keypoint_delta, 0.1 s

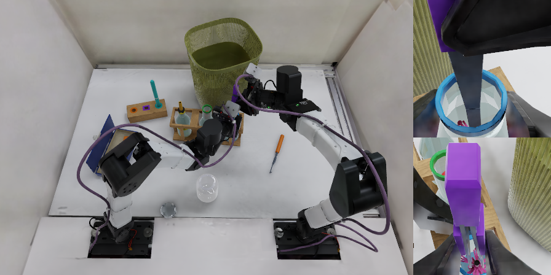R 89 709 541, -86 31 40, 42 -1 91, 18. L 88 790 545, 49 8 87, 87 0 -50, 42. Camera 940, -1 87 50, 100 1 0

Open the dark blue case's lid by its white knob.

R500500500502500504498500496 L500500500487500508513500493
